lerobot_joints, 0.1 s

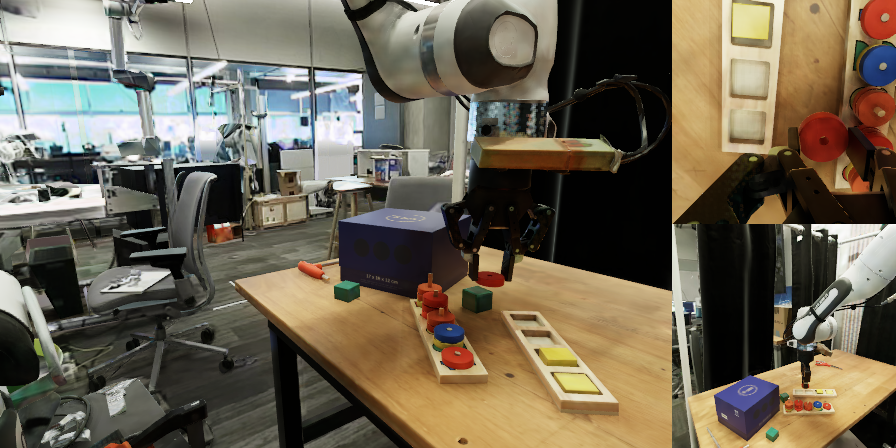R joints -10 14 4 -124 2 137 -56, 554 -53 93, -2 3 -100, -74 67 4, 36. Camera 73 -311 269, 63 75 -20, 76 -65 -3
{"j1.pos": -10.0, "j2.pos": 13.9, "j3.pos": 3.8, "j4.pos": -123.9, "j5.pos": 2.5, "j6.pos": 136.7, "j7.pos": -56.2, "grip.pos": 44}

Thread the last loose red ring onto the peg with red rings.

{"j1.pos": -6.3, "j2.pos": 10.9, "j3.pos": 6.0, "j4.pos": -128.5, "j5.pos": 1.5, "j6.pos": 138.0, "j7.pos": -50.1, "grip.pos": 0}
